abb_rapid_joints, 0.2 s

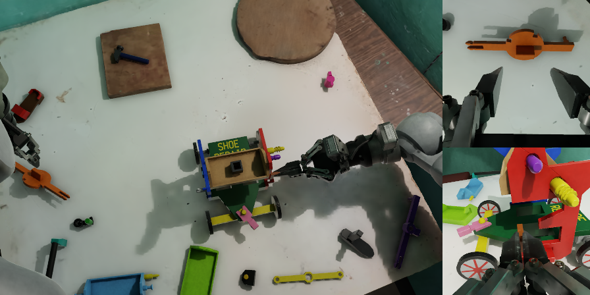R joints 0 51 -62 70 59 21 -62, 429 36 81, -24 93 -27, 97 25 0, 6. L joints 117 63 -9 -69 80 -24 -54, 422 566 105, -18 4 -98, 46 89 -4, 52. Camera 183 140 922, 33 2 -94, 6 -100 0
T_ROB_R: MoveAbsJ [0.1,50.6,-61.9,69.7,59.1,21.2,-62.2], vmax, fine, tool0;
T_ROB_R: g_MoveTo 5.8;
T_ROB_L: MoveAbsJ [117.0,62.5,-8.7,-69.1,79.7,-24.5,-54.3], vmax, fine, tool0;
T_ROB_L: g_MoveTo 52.2;

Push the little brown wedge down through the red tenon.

T_ROB_R: MoveAbsJ [0.9,50.2,-62.5,71.1,57.2,19.9,-60.6], vmax, fine, tool0;
T_ROB_R: g_MoveTo 0.0;
T_ROB_L: g_MoveTo 51.3;
